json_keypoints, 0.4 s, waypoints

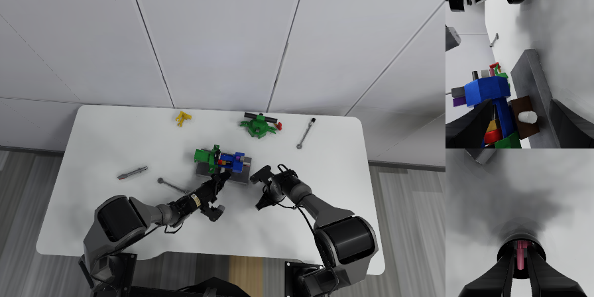R 259 -207 26, 0 0 -100, 64 -77 0, 14. L 302 -30 61, 63 -64 -43, -27 33 -90, 70. Camera 58 -45 958, 38 3 -92, 5 -100 -1
{"right": {"points": [258.6, -206.7, 145.7, 247.5, -194.1, 25.7, 269.7, -220.5, 25.8]}, "left": {"points": [225.7, 46.8, 112.0, 289.4, -15.6, 19.9, 314.2, -45.3, 101.3]}}

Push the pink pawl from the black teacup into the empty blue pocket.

{"right": {"points": [258.8, -206.7, 145.2, 248.9, -195.1, 25.1, 269.2, -219.3, 25.3]}, "left": {"points": [225.7, 47.1, 111.9, 289.2, -15.5, 19.7, 314.0, -45.3, 101.4]}}
